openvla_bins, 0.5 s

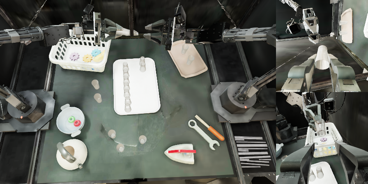R 38 -248 753, -99 -14 9, 16 -86 49, 45. L -74 -251 760, 97 -11 23, -17 36 91, 32. Camera 842, 0 -41 -91

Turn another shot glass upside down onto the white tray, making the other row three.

109 128 129 150 105 132 194 138 127 128 122 146 114 110
